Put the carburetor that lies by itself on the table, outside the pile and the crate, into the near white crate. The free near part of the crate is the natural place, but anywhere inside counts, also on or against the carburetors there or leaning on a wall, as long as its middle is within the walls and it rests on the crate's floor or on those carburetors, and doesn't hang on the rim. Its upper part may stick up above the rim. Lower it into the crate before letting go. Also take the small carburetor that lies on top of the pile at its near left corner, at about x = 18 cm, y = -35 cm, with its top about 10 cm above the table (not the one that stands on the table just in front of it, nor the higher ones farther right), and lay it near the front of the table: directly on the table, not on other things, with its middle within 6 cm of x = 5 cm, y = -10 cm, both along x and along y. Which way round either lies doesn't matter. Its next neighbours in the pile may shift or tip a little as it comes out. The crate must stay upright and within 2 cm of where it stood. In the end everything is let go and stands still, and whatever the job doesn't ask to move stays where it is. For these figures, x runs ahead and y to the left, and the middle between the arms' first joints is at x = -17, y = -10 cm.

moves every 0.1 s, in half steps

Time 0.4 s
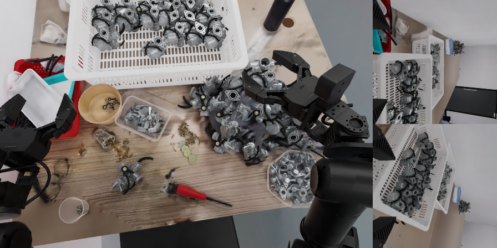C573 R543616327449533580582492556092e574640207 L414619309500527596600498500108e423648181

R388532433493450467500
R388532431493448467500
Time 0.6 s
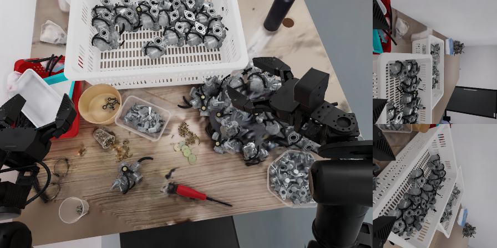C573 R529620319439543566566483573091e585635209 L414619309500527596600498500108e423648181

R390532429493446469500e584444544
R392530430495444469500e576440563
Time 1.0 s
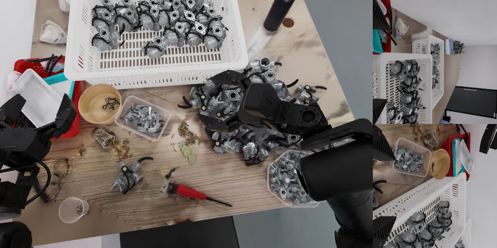C573 R507627304429559538529476593091e598624221 L414619309500527596600498500108e423648181

R398538426499444472500
R403538425500444474500
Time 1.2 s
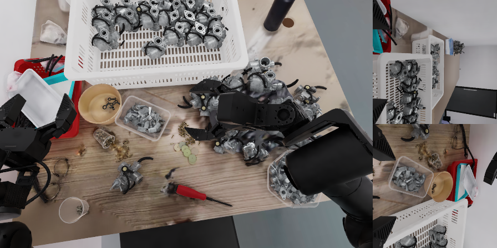C573 R500630299429565527513475596091e600620228 L414619309500527596600498500108e423648181

R405542421502444474500
R407544421504444474500
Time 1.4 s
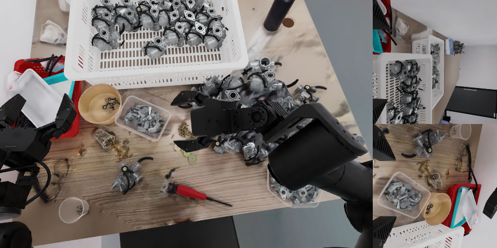C573 R488635289432572510487474596091e599614240 L414619309500527596600498500108e423648181

R409546419507444472500
R413546420509446473500
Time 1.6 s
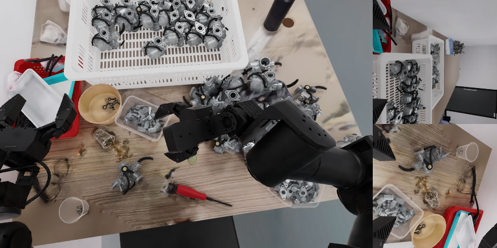C573 R479640281438579499467475591091e593612250 L414619309500527596600498500108e423648181

R412548413513448473500
R414550414515448471500
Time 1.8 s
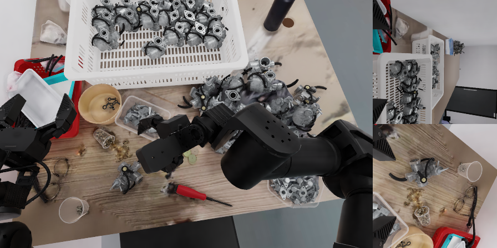C573 R471645272447584493449475582091e584610259 L414619309500527596600498500108e423648181

R418550412515452469500
R423548419517456469500
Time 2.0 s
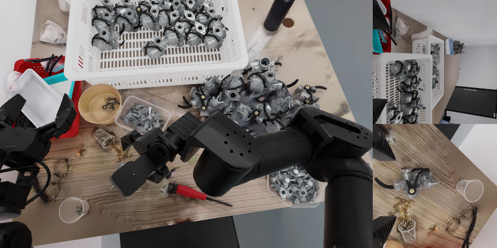C573 R463650264458590490434477571091e572608267 L414619309500527596600498500108e423648181

R436538430517464473500
R451530445514474477500
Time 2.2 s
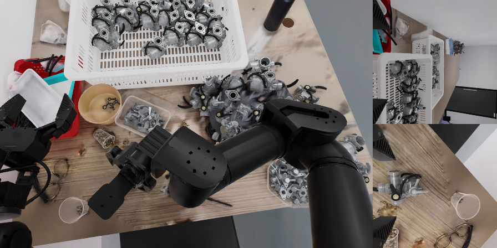C573 R457654257467594490424480562091e560605273 L414619309500527596600498500108e423648181

R473516471509486487500
R491506489502494496500
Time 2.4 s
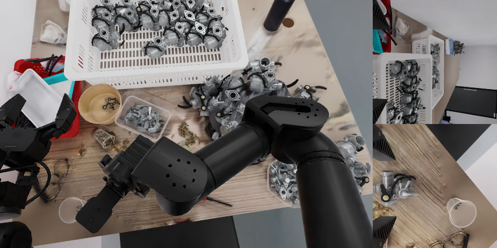C573 R454655255471595491421481558091e554603274 L414619309500527596600498500108e423648181

hold
hold
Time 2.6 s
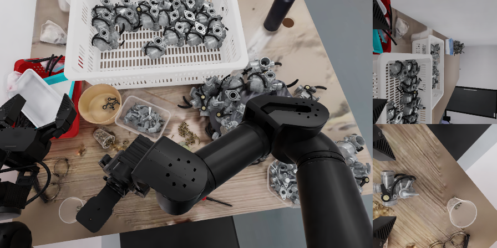C573 R455655255471595491421481558091e554603274 L414619309500527596600498500108e423648181

hold
hold
R492528495
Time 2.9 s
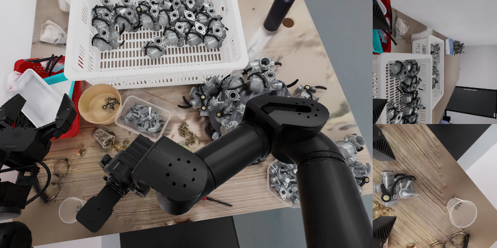C573 R454656255470595491421481559091e554604274 L414619309500527596600498500108e423648181

R485558491
R483572484
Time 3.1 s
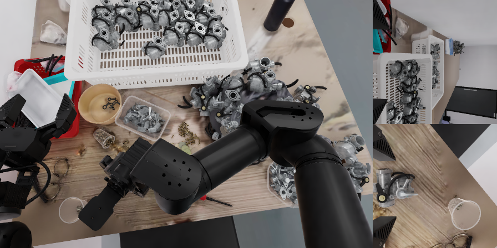C573 R453662255470595491421481559091e553606273 L414619309500527596600498500108e423648181

R481570484
R483558488
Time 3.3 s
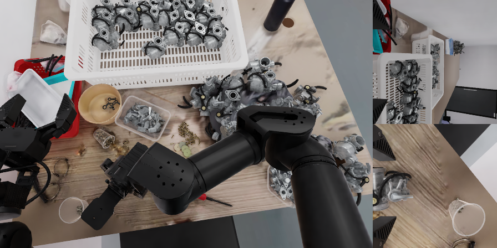C573 R451668254470595491421481559091e552609271 L414619309500527596600498500108e423648181

R487548491
R489536493
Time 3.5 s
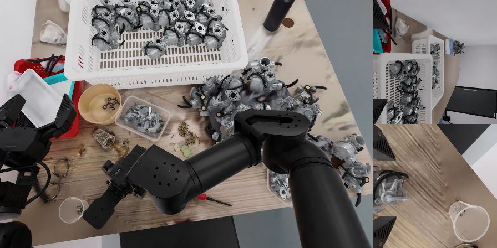C573 R450673253471595491421481559091e551611270 L414619309500527596600498500108e423648181

R491530493
R495516493
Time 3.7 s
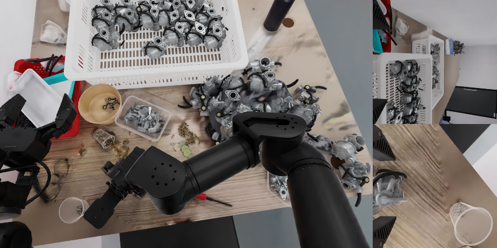C573 R449675253471595491421482559091e551612269 L414619309500527596600498500108e423648181

R496506496
hold
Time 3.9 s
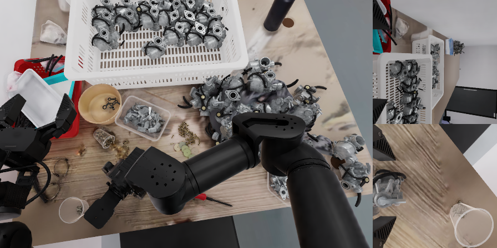C573 R449676253471595491421482559091e551612269 L414619309500527596600498500108e423648181

hold
hold
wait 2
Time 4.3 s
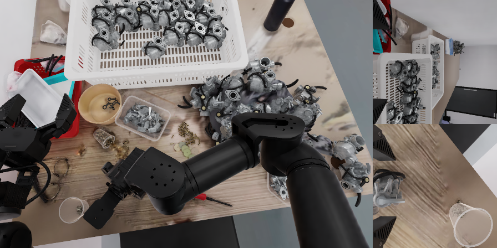C573 R449676252471595491421481559091e550613269 L414619309500527596600498500108e423648181

hold
hold
R500500500500498500460
